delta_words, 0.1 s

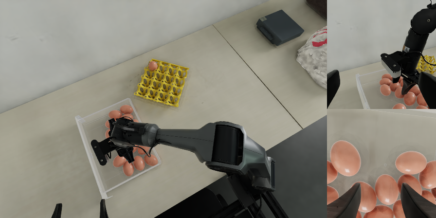R -172 667 139, -27 96 7, -47 -19 86, 49. L -216 508 -57, -8 1 100, 99 11 8, 99. Camera 755, -1 92 39, 100 1 0

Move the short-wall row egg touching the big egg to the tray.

R right 10 up 2 near 39 tipaway 12 ccw 30 tipright 6 close 1 L right 0
